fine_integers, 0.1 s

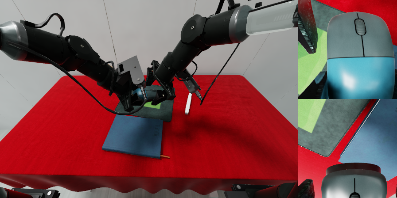R 303 -23 168, 4 46 -89, -95 -26 -18, 81. L 294 21 163, 30 -58 -76, -95 -25 -18, 57. Camera -16 -12 449, 71 0 -70, -1 -100 -1
30297,-2323,16757,-21913,16010,3406,8145,29351,2062,16285,20882,-17279,9239,5683

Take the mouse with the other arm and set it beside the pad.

30362,-2168,16677,-21918,15930,3340,8076,29342,2071,16270,20878,-17294,9246,1618
